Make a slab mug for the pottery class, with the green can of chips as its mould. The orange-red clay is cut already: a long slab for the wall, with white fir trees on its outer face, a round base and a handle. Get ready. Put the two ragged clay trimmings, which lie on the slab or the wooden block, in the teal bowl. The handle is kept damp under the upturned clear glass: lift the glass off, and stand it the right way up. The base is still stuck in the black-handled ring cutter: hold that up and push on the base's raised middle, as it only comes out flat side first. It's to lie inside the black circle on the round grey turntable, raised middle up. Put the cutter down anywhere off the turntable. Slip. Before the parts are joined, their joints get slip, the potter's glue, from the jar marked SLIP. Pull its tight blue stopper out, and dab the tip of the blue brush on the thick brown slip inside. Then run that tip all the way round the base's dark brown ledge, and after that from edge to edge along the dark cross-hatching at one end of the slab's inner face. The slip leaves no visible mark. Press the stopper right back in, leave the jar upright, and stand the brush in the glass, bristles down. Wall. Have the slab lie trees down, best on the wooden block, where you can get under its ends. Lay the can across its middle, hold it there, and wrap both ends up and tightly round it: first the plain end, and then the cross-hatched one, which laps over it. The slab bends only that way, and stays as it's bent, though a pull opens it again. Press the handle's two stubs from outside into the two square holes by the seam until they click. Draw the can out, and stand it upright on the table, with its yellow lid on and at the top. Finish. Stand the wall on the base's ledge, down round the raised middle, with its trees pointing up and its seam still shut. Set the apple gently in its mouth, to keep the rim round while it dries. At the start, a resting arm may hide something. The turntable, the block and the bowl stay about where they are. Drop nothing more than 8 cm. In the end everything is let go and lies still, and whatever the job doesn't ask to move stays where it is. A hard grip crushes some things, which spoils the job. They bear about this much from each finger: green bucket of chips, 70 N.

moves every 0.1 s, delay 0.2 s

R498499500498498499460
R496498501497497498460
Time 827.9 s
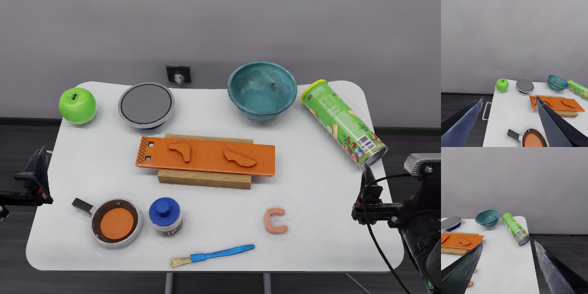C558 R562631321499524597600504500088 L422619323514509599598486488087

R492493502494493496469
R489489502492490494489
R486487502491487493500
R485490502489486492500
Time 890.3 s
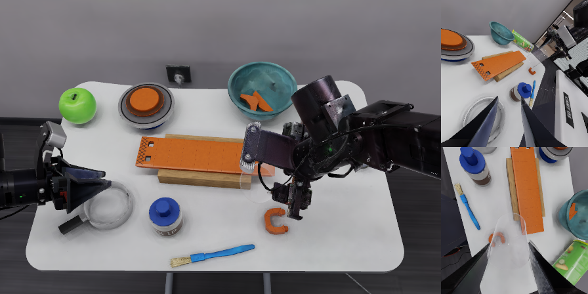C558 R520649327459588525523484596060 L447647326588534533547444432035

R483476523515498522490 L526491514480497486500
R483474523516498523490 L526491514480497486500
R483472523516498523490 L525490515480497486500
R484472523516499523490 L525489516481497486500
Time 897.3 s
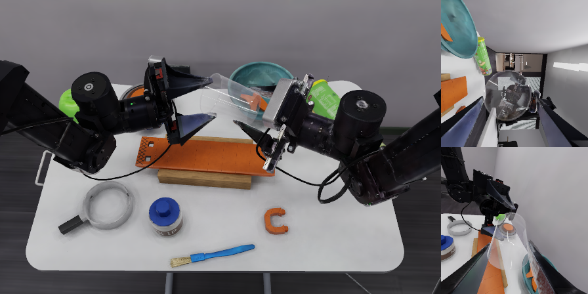C558 R506630350414507550545466582060 L492628356596494526493400502086

L507508507498496501500
L506507506498496501500
L506505507498497501500
L506506506498497501500
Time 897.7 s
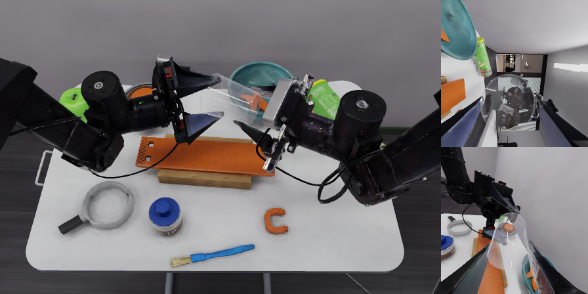C558 R506630350414507550545466582060 L495628357596494527494400502086

L504508505497497502471
L501508505497497502471
L500507505498496502482
L500506505499496501488
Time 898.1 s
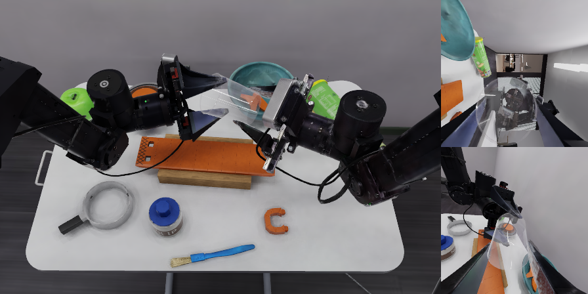C558 R506630350414507550545466582060 L497628357596495526494400503073

L500506505499496501488
L499506505499496501488
L499506505499496501490
L500506505499496501490
L500506505499496501490
L499506505499496501490
L499506505499496501490
L499506505499496501490
L499506505499496501490
L500506505499496501490
L499505505499496501490
L499505505499497501490
L499504505499497501490
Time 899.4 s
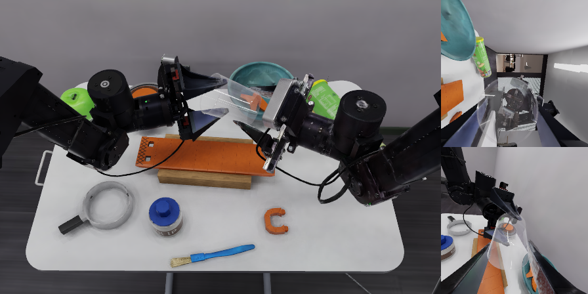C558 R506630350414507550545466582060 L497629357596495527494400503071

L499504505499497501490
L499504505499497501490
L499504505499497501490
L499504505499497501490
L499504504499497501490
L499504504499497501490
L499504504
L499504504
L499504503
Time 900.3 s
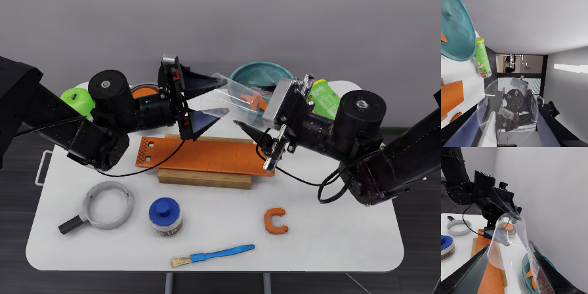C558 R507631350414508551546466582060 L498629358596495528494400503071

L499503503
L499503503
L499504503
L499504503
L499504503
L499503503
L498503503
L498504503
L499504502
R500499499500499500528 L499503502
R499499499500499500528 L499503502
R501502501499501499521
R504509504496503498500 L502491495503504498490
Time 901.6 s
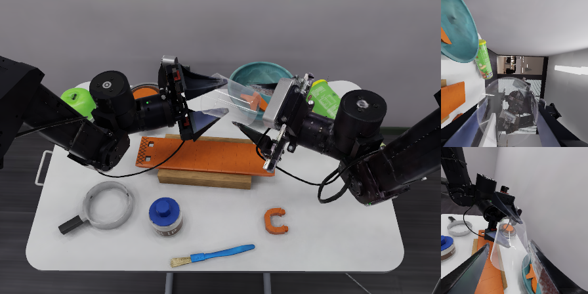C558 R506629349413506549544464583075 L497631359595497531495400505071

R505510505496504498500 L502489494503504498490
R505510504496504498500 L502489495503504498490
R505510504496504498500 L502490495503503498490
R505510504496504498500 L502490495503503498490
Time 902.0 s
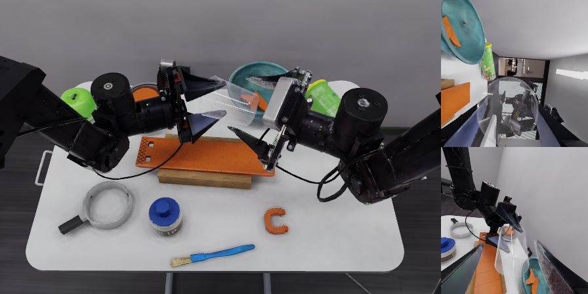C558 R505628349412504547542463583087 L497633360595499533497400507071

R505510504496504498500 L502490495503503498490
R505510504496504498500 L502490495503503498490
R505510504496504498500 L502490495503503498490
R505510504496504498500 L501491496502503498490
R504509504496503498500 L501493498502502499490
R510506499498502499500 L500497499
R515503493 L500498500
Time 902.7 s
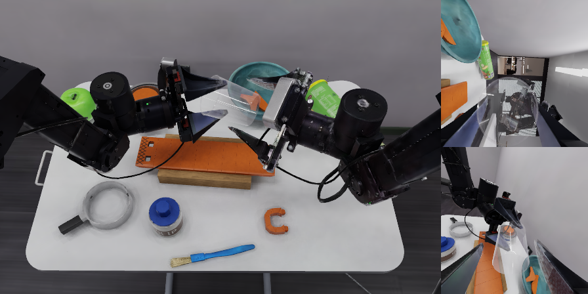C558 R506629349413506549544464583087 L497631359595497530496400505071

R522501484499500499500 L499499503502500502490
R526501478499499500500 L498500505503500504490
R517503484 L499500504502501504490
R501512483496496499500 L497502508504500508490
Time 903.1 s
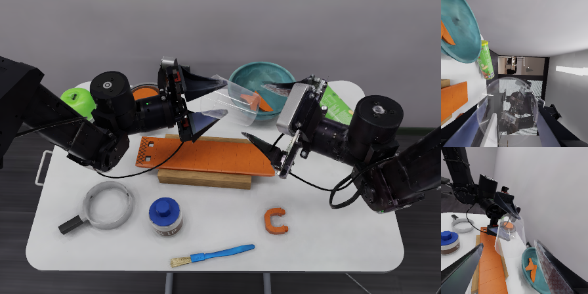C558 R513630346414508551545466582087 L497631359595498530497400503071

R490519478494495499500 L496505512507501512490
R490518481494495499500 L496504511506500510490
R486519484494496500500 L496506509505500510490
R481522485494496500500 L497506509506501511490
